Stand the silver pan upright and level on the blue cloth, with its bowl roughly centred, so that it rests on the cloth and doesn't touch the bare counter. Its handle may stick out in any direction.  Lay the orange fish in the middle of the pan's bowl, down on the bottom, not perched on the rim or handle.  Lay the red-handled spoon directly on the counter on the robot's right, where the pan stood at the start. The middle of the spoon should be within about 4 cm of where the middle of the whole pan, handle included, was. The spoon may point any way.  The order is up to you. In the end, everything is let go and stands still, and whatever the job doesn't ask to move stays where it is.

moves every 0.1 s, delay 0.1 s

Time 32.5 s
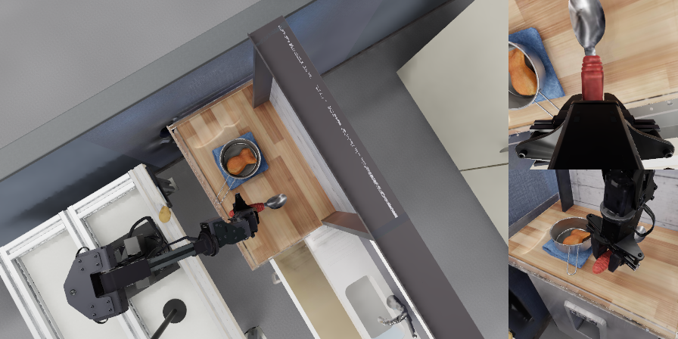C585 R490726241496599515481484597023

R518506471501509499490
R515509475501507499490
R512511479501506499490
R510511482501506500490
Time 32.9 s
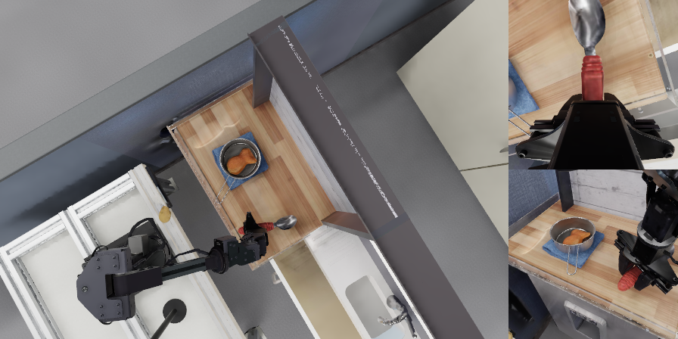C585 R495729232498599516490484598023

R507506488501504500490
R504507493
R502509496
R499511497500502501490
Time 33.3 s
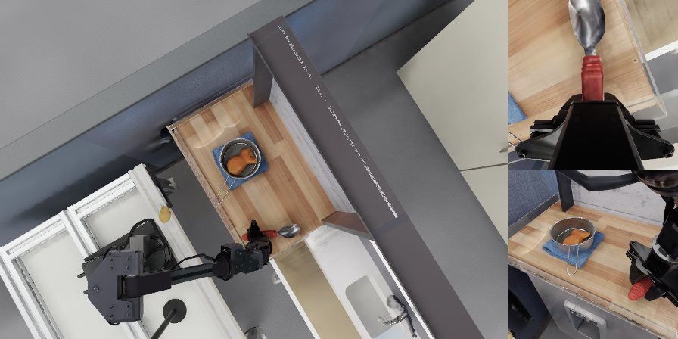C585 R497732228499599516493484598023

R499510497
R499509497
R499506497
R500506497
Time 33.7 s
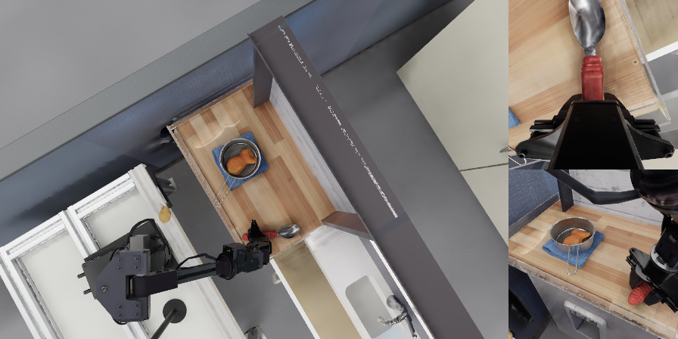C585 R497735228498599516493484598023

R501507498
R500506498
R500504498501501501518
R501502498501501500518
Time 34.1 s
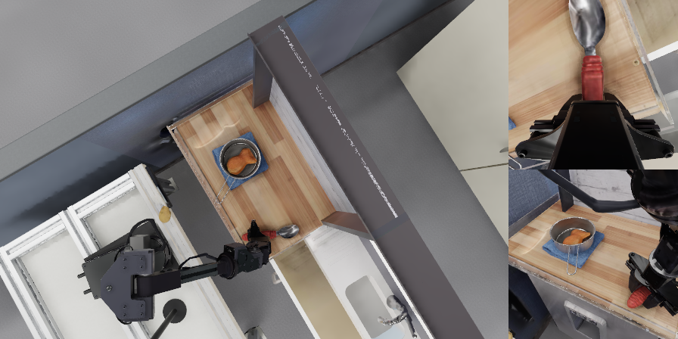C585 R496737228498599516494484598025

R501501498501501500512
R501501498
R501501498
R501501498
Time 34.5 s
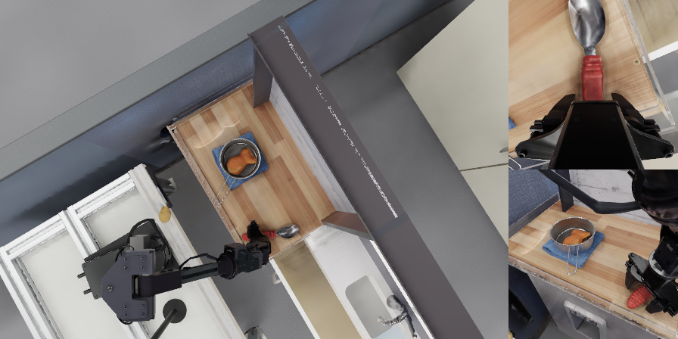C585 R496737228497599516494483598039

R501501498
hold
hold
hold
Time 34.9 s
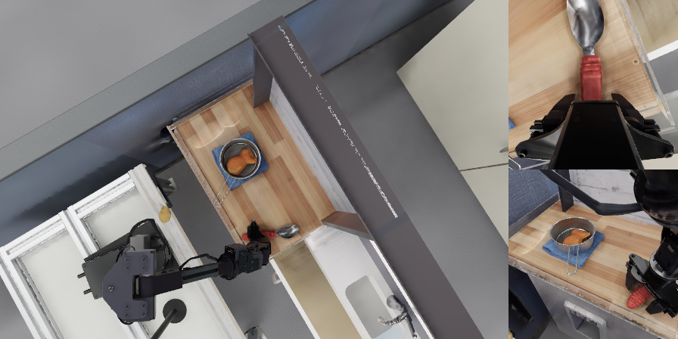C585 R496738227497598517494483598039

hold
R503491499499500498500
R505482499499500497500
R503474498499500498500
R501467497498499499500
R501462498
R501459499
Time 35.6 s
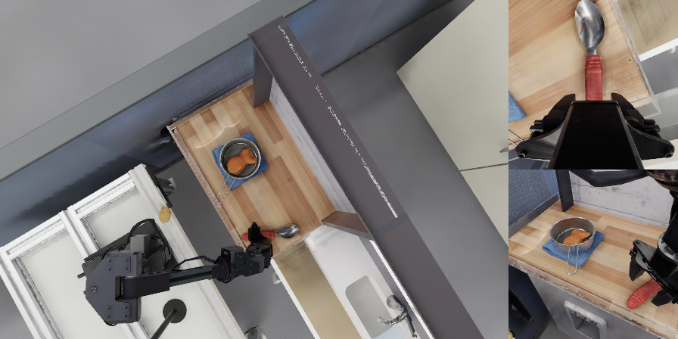C585 R497728227498599516493484598039

R501463499499501497500
R500470499
R500482499
R500492499
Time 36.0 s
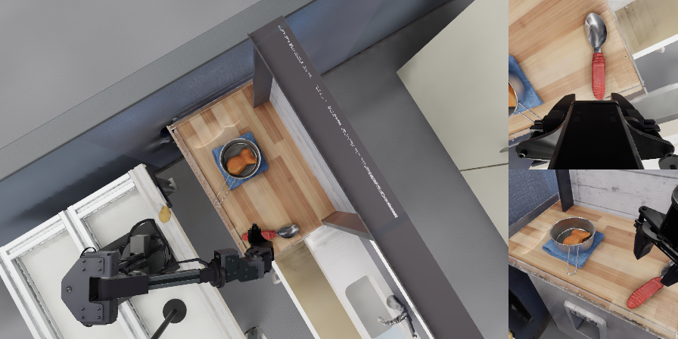C585 R497717227500599516493484598039

R499497499
R499497499
R499497499
R499498500
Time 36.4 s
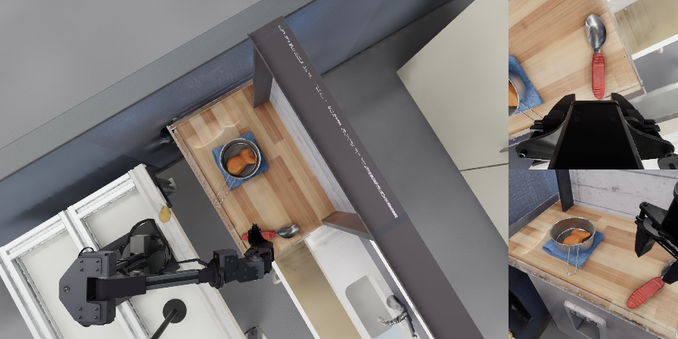C585 R497716227500599516493484599039

hold
hold
hold
hold
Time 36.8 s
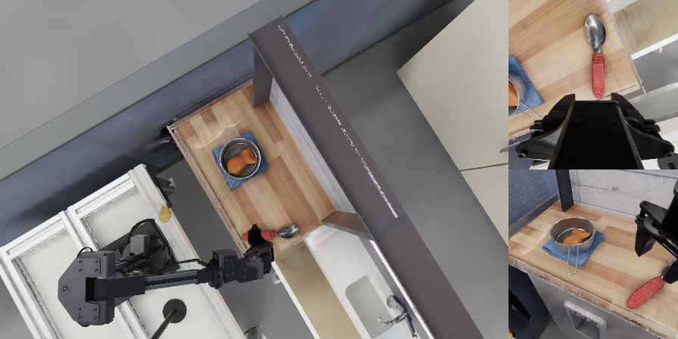C585 R497715226500599516494485599039

hold
hold
hold
hold
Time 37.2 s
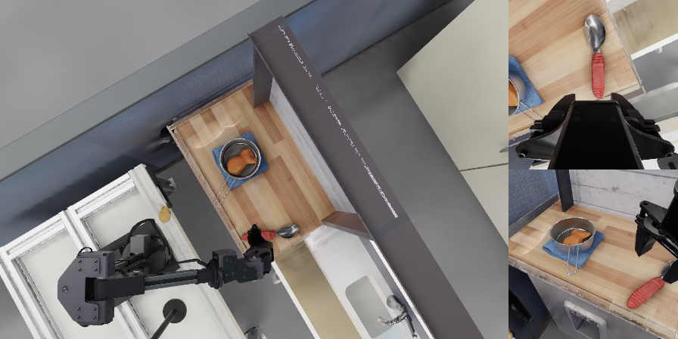C585 R497715226500599515494485599039

hold
hold
hold
hold
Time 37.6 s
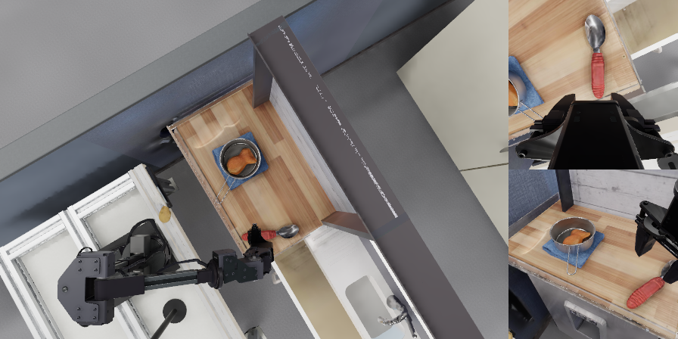C585 R497715226500599515494485599039

hold
hold
hold
hold
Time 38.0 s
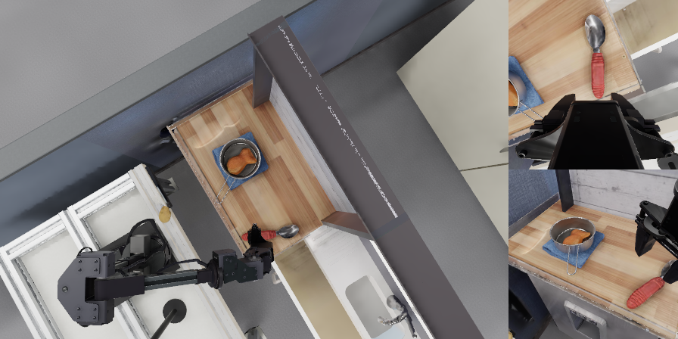C585 R497715226500599515494485599039

done
